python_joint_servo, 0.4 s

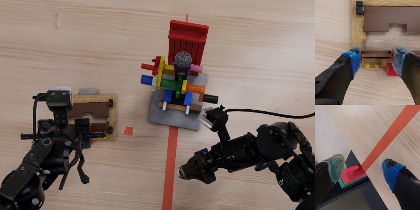R joints 20 31 -42 70 79 25 -67, 202 -39 86, -21 72 -67, 43 -54 -72, 44. L joints 0 -36 29 86 -42 28 35, 285 218 46, 53 9 -85, 13 -99 -2, 34. Camera 45 9 909, 33 3 -94, 9 -100 0
right.servo_j([0.349, 0.548, -0.739, 1.223, 1.386, 0.441, -1.167])
right.gripper.move(0.044)
left.servo_j([-0.002, -0.621, 0.501, 1.508, -0.734, 0.495, 0.604])
left.gripper.move(0.034)

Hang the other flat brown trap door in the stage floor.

right.gripper.move(0.045)
left.servo_j([-0.224, -0.618, 0.560, 1.374, -0.777, 0.433, 0.904])
left.gripper.move(0.000)
